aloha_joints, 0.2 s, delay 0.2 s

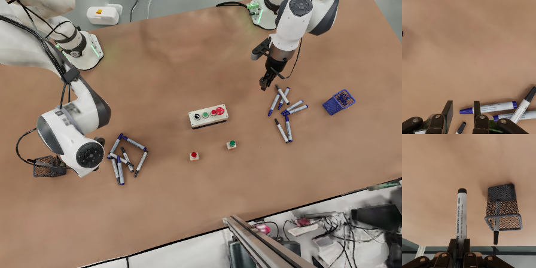R joints 5 28 7 -96 -36 87 -46, 539 -569 196, -37 -63 -68, 91 -39 -13, 13. L joints -21 0 -6 -146 10 157 113, 457 301 135, 19 -5 -98, -53 84 -15, 30. Camera 827 -93 951, -26 7 -96, 24 97 0
[-0.369, -0.001, -0.106, -2.544, 0.170, 2.739, 1.971, 0.34, 0.088, 0.495, 0.129, -1.677, -0.621, 1.514, -0.803, 0.15]

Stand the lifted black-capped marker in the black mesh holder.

[-0.318, 0.002, -0.057, -2.576, 0.178, 2.776, 2.249, 0.34, 0.076, 0.510, 0.070, -1.677, -0.717, 1.537, -0.770, 0.01]
